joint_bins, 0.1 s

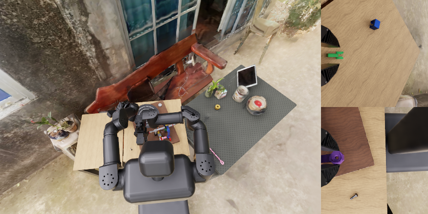R joints -85 -10 94 -97 -1 -2 86, 288 105 111, -22 2 -97, 3 100 1, 22. L joints -97 6 -150 -58 -140 -78 82, 432 347 68, -47 53 -71, 76 66 -1, 29. Camera -93 -20 1300, 49 -3 -87, -9 -100 -2

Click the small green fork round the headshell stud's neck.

127 128 128 128 128 129 129 0 128 128 128 128 128 128 128 76
